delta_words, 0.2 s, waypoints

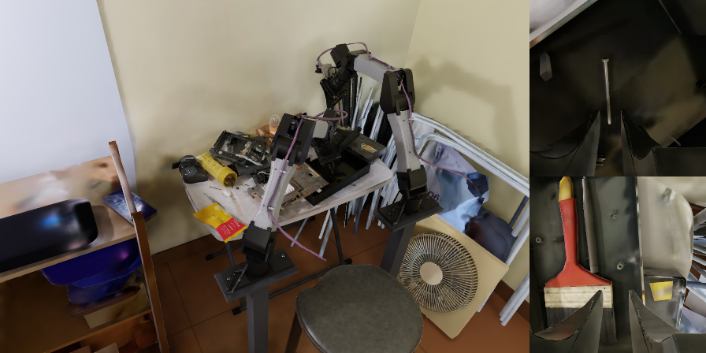R 272 779 1426, -36 85 39, 74 1 67, 21. L 258 907 1166, 27 86 43, 93 -35 13, 17. Camera 930, 0 63 77, 100 0 0

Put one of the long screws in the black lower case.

R right 0 L right 6 up 46 away 6 tipaway 2 cw 1 tipright 1 open 2
